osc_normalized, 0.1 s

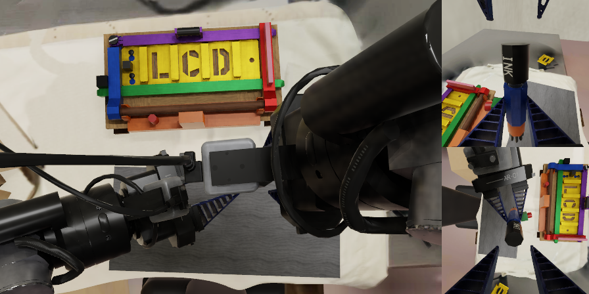R 322 -67 304, -7 28 -96, 99 10 -5, 50. L 310 -28 201, 29 -90 -31, -95 -31 0, 32. Camera 304 1 749, 10 -3 -100, 0 -100 3

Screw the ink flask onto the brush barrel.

[0.002, 0.003, 0.001, 0.022, -0.088, 0.292, 0.02, 0.000, 0.000, 0.000, 0.000, 0.000, 0.000, 1.00]
